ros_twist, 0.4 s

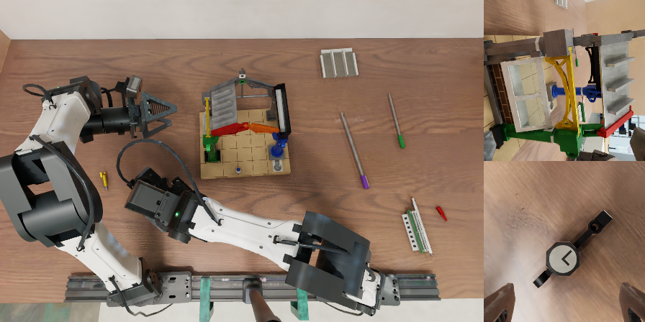R 207 217 69, 32 38 -87, 75 -66 -1, 69. L 394 205 164, 24 -92 -31, -8 -34 94, 90. Camera 62 32 784, 33 -1 -94, 0 -100 0

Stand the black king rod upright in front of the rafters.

right_twist: {linear: {x: 0.019, y: 0.024, z: -0.061}, angular: {x: -0.02, y: -0.02, z: -0.02}}
right_gripper: {position: 0.069}
left_twist: {linear: {x: 0.000, y: -0.002, z: 0.000}, angular: {x: 0.00, y: 0.01, z: 0.01}}
left_gripper: {position: 0.090}
